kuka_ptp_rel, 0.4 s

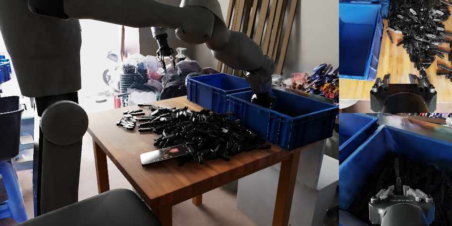R joints 11 62 -81 41 91 -24 -13, 783 -249 53, 58 25 -78, 41 -91 0, 24. L joints -40 -50 105 -63 -57 5 63, 591 227 182, 2 -42 -91, -100 -4 -1, 49. Camera -120 -971 448, 48 81 -34, 86 -51 -1

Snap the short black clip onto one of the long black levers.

R: PTP_REL {A1 1.26, A2 -1.21, A3 0.23, A4 2.30, A5 0.15, A6 -1.05, A7 0.87}
R: GRIP(34.0)
L: GRIP(50.1)
